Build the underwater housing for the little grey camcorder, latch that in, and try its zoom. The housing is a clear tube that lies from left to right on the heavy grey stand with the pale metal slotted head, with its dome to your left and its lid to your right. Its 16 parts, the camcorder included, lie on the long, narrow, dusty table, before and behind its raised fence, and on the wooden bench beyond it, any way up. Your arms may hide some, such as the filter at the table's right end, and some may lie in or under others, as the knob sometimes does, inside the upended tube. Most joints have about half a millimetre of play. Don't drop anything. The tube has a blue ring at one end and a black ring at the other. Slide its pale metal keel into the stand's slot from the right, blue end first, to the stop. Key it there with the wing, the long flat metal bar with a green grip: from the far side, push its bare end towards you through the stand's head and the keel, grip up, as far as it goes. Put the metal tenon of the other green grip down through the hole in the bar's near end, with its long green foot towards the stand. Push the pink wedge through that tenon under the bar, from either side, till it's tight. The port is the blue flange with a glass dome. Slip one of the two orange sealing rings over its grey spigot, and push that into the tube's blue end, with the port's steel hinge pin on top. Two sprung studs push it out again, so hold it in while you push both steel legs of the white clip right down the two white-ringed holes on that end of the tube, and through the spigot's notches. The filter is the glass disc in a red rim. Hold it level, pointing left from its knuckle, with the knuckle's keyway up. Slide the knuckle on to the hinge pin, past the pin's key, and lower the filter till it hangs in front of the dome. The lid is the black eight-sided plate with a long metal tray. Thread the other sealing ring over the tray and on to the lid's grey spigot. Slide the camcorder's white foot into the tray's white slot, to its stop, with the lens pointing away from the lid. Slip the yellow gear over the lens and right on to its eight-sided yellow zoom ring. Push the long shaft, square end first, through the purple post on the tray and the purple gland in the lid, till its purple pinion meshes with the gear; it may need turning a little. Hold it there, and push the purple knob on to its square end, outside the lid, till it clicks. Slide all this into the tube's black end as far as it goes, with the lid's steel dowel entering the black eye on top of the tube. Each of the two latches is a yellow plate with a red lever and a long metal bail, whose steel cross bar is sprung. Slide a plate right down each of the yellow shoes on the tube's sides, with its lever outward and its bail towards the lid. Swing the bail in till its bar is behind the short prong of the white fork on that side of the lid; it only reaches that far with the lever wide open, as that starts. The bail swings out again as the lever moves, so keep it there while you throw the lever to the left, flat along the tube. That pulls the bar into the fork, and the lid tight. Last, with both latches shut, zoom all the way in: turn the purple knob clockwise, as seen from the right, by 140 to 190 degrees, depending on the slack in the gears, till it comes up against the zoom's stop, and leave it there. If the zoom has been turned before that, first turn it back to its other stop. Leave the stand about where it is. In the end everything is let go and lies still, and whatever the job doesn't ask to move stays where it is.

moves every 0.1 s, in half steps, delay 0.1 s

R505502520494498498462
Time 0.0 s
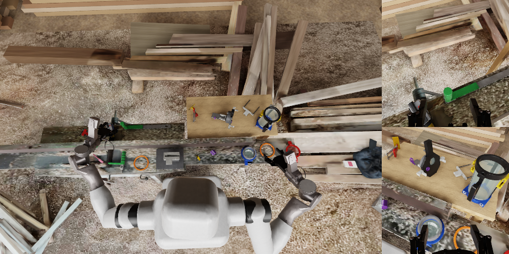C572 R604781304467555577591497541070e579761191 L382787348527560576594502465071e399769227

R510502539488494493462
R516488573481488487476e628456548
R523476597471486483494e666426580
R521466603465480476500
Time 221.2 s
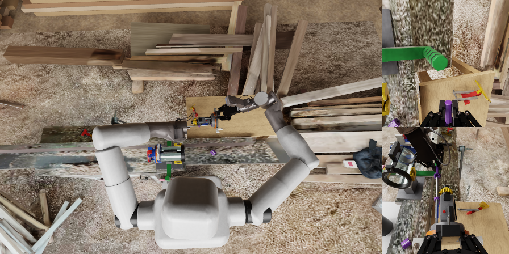C572 R531767353421561495494500600026e610712281 L480786343495593536494464593011e425676295

L500500500500500500490
hold
hold
hold
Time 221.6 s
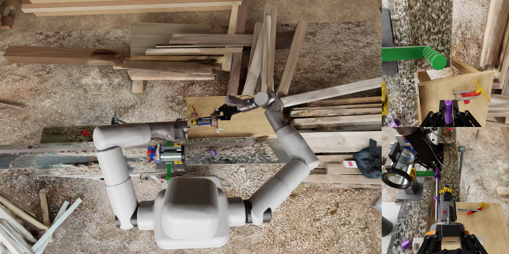C572 R531767353420560495494500600026e610712281 L480786343495593536494463593011e426676295

hold
L502500498
L502498498498500498490
L508498500
L514498503
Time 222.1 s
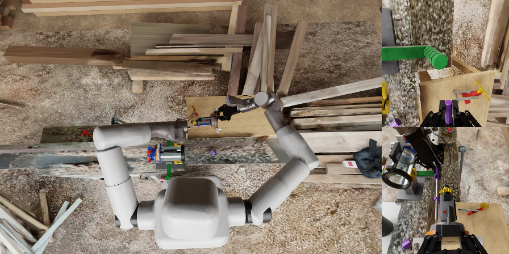C572 R531767352420560495494500600026e610712281 L480786343495593536494464593011e426676295

L516498503
L516500501
L516500501
L512500501
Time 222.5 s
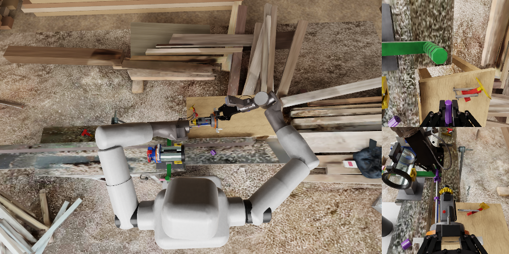C572 R531767352420560495494500600026e610712281 L483786343495593535494464593011e427676296

L510500500
L512500501
L516500503
L516500503
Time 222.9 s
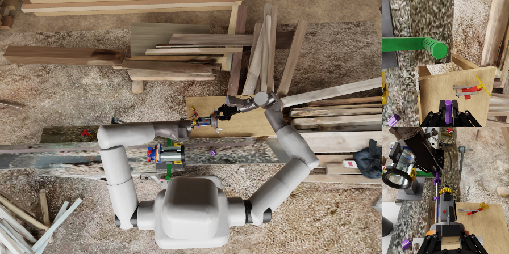C572 R531767352420560495494500600026e610712281 L485786343495593535494464593011e429677296

L518500501
L522498501
L500500500500500500490
L500500500
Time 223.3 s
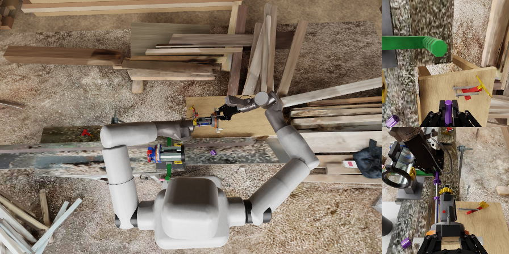C572 R531767353421561495494500600026e610712281 L485786343493593535494464593011e431677297

hold
hold
hold
L508500500500500500508
L514500501
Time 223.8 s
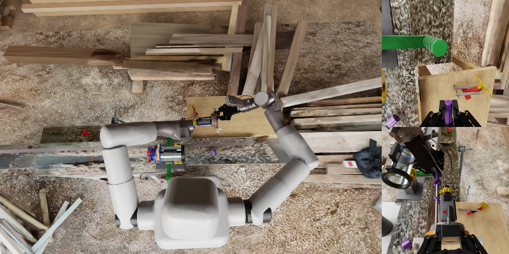C572 R531767353420560495494500600026e610712281 L486786343494593535494465593011e431677297

L512500501
L510500500
L512500501
L512500501
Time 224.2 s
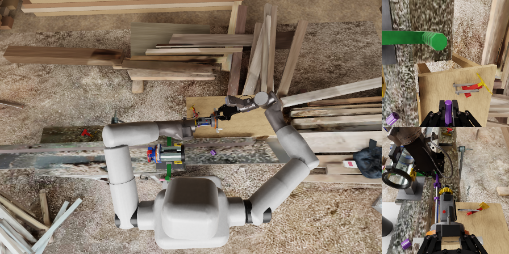C572 R531767352420560495494500600026e610712281 L488786344494593535494465593011e433678297

L512500501
L514500501
L510500500
L504500498
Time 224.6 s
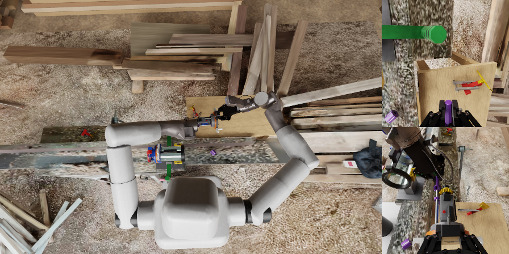C572 R531767353420560495494500600026e610712281 L491786344494593535494464593012e435678298

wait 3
L504500500
L508500500
L510500500
L510502500
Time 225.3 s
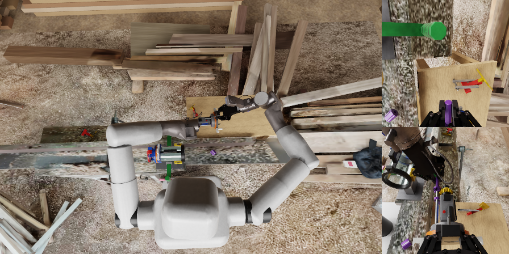C572 R531767353420560495494500600026e610712281 L492786344494593535494464593012e436678298

L510502500
L510500500
L510500500
L508500500
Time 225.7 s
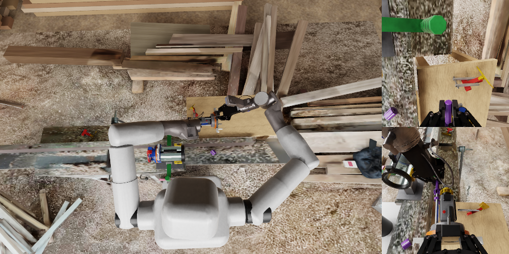C572 R531767353420560495494500600026e610712281 L494786344494593535494464593012e437679298

L504500500
hold
hold
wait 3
L500500500500500500514
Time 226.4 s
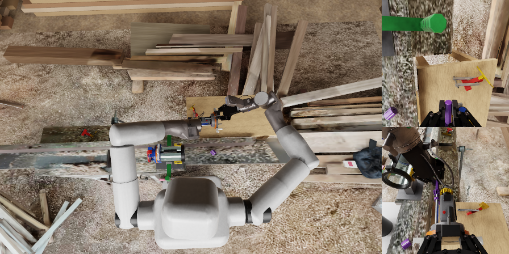C572 R531767353420560495494500600026e609712281 L494786344493593535494464593012e438679298

L498500500500500500512
R498518500500500498490 L498522498496500496507
R496536500500500494490 L498542498494500494500
R496552498500500490490 L490554498486500493500
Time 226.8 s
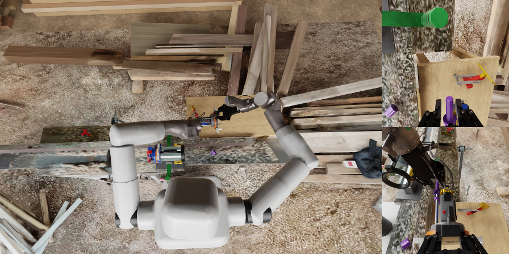C572 R530769353421561495494500600026e609713281 L496789344496594534494466594023e437681299

R496554498500500490490 L490556498482500491500
R494554498500498492490 L486556501481498489500
R492554498500498492490 L486556497477498489500e475552515
R496556500500500492490 L484554501478500493500e475560515
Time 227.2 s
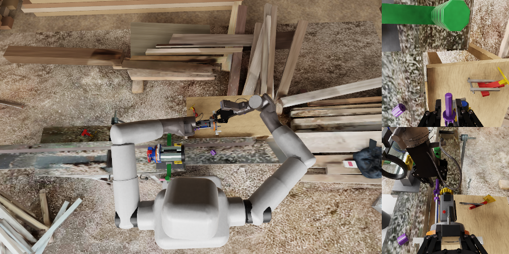C572 R529779352425566495493500600026e607715283 L495799343504598521493479598023e436687301

R498556500500500492490 L490554498480500491500
R500548500 L494546498484498493500
R500540498 L488538501490498500500
R502530500 L490528502e494534504
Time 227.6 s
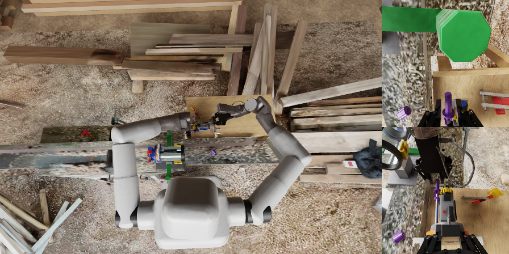C572 R528789352428569495493499600026e605717284 L494809343510599509492492599023e433697303

R504522500 L492520498e486532503
R502510502 L498510496
R502506502 L496504498
R502504502 L494502500
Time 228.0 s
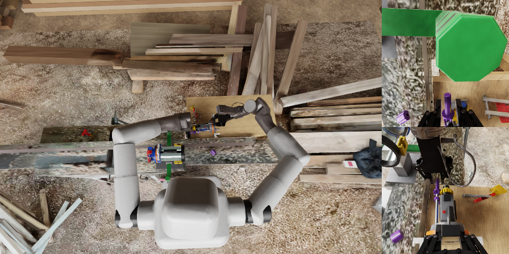C572 R528792352428569495493500600026e605719285 L494812343510599508492493599023e433701304

R504504500 L494502500
R504504500 L494502500
R504504500 L494502500
R504504500 L494502500
R504504500 L494502500
R502504500 L494500500
R502504500 L496500500
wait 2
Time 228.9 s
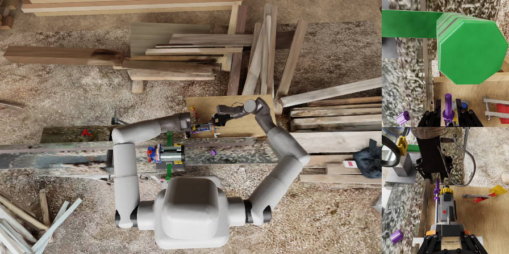C572 R528792352428569495493500600026e605719285 L494812343510599508492493599023e433701304

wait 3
R502502500500500500520 L498508502496500500500
R500500500500500500520 L498516502492500500500
R500500500500500500516 L500516502494500500500
R500500498 L502512500496502498500
L502508498498502498477e494518500
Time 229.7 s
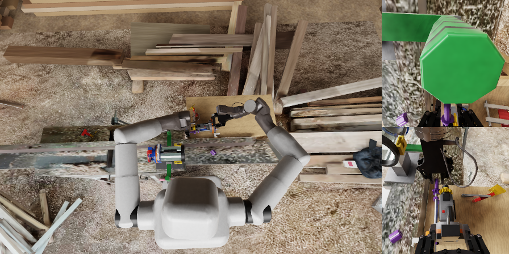C572 R528792353428569496493499600044e605719285 L493814343510599504492497600023e434703304

L500504498500500500477e494516500
L504500496498498500489
L504500498498500500491
L504500500500500500491
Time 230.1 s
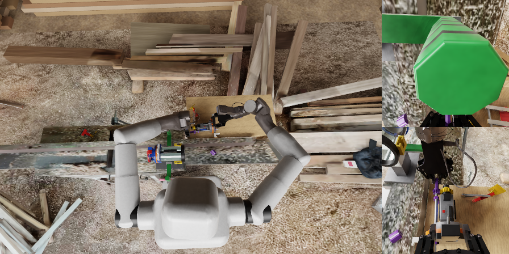C572 R528792353428569496493499600044e605719285 L493815343510599503492498600011e433705304

L502500500500500500491
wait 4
R516484503
R532468504
R546456502500500500500
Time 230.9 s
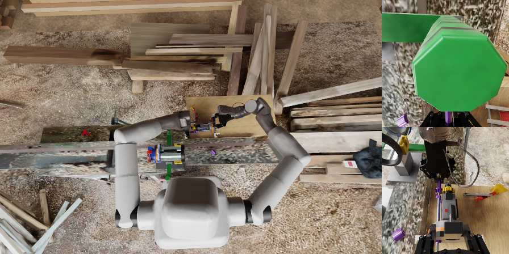C572 R530790352428569494492500600044e606718284 L493815343510599503492498600011e433705304

R552454495
R552472468494504504500
R547490444488508505500
R538514418479526511508
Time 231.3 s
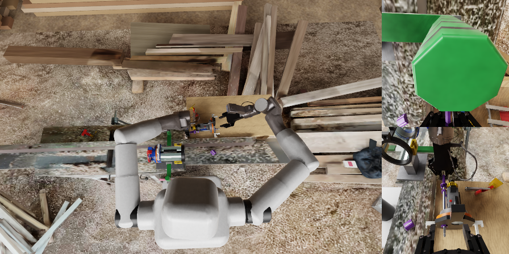C572 R540783347427568493494503600044e612715277 L493815343510599503492498600011e433705304

R529530401473540519508
R507546398471550519500
R482552409469556517500
R458564408472554507500
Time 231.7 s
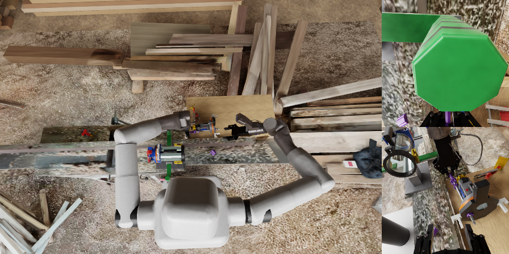C572 R543789331419558508525522594052e622715258 L493815343510599503492498600011e433705304

R452578410472556495500
R456588410481548479500
R470602412488540461500
R483596435500526456500
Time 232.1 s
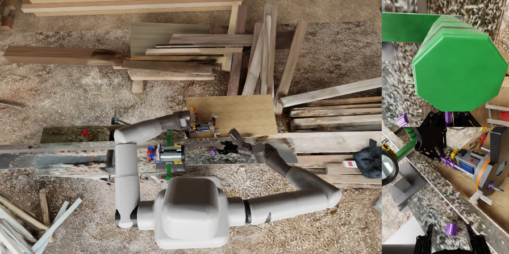C572 R537806316434568531563528573052e625715248 L493815343510599503492498600011e433705304

R490590451508514454500
R495568474510508466500e482552531
R489548481509504478500e483550519
R494526492504504490500
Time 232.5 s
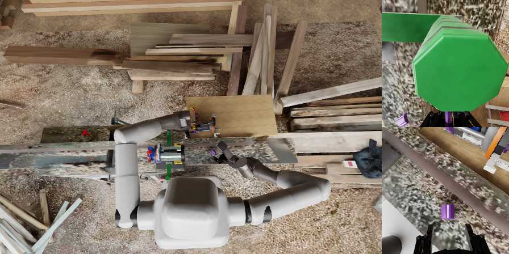C572 R537822310461581543576502565052e623722253 L493815343510599503492498600011e433705304

R492512490
hold
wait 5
R494514508
R487530517
